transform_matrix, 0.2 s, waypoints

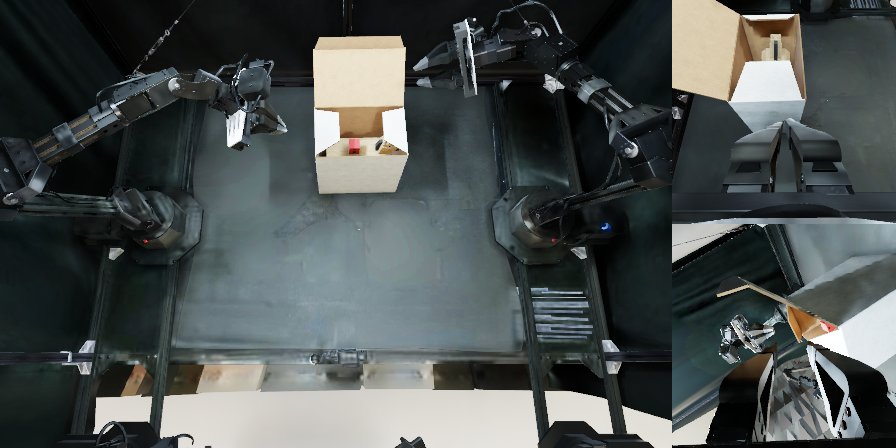R 249 -151 280, -6 93 -35, -39 -35 -86, 28. L 125 139 277, 1 -74 -68, -100 0 -1, 0. Camera -315 26 1022, 30 0 -95, 0 -100 0
right matrix: 0.921 -0.386 -0.061 0.249 -0.083 -0.345 0.935 -0.151 -0.381 -0.856 -0.350 0.280; gripper: 0.028
left matrix: -0.008 -1.000 0.009 0.125 -0.678 -0.001 -0.735 0.139 0.735 -0.012 -0.678 0.277; gripper: 0.000

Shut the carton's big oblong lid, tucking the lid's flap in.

right matrix: 0.766 -0.640 -0.068 0.264 -0.125 -0.252 0.959 -0.151 -0.631 -0.726 -0.273 0.282
left matrix: -0.014 -1.000 0.015 0.125 -0.672 -0.002 -0.741 0.140 0.741 -0.020 -0.672 0.280
